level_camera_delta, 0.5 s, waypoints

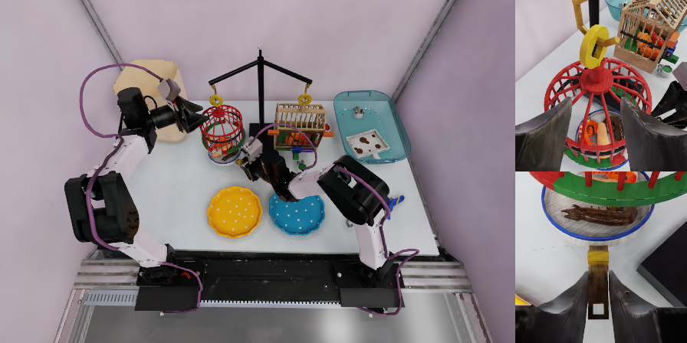R -73 780 496, -70 30 65, 68 1 73, 17. L -190 573 562, 86 8 51, 51 1 -86, 45. Camera 849, -2 86 51, 100 3 0

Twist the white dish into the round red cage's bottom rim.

R498471517509509508483 L500500500500500500501
